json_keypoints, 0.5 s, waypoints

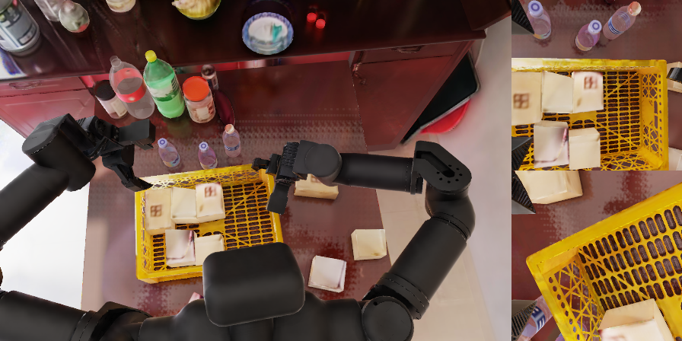R 453 -91 181, 30 15 -94, 30 92 25, 92. L 433 238 332, 0 -34 -94, -100 0 0, 103. Camera 17 -20 1313, 37 -2 -93, -9 -100 -2
{"right": {"points": [416.6, -109.7, 294.2, 436.1, -142.5, 167.5, 469.6, -39.8, 195.1]}, "left": {"points": [433.5, 278.6, 444.5, 371.8, 238.1, 331.6, 494.8, 237.6, 331.6]}}

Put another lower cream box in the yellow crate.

{"right": {"points": [359.8, -314.3, 268.4, 333.8, -342.8, 142.0, 424.3, -280.6, 158.1]}, "left": {"points": [433.7, 278.7, 444.5, 372.2, 238.2, 331.6, 494.8, 237.7, 331.6]}}
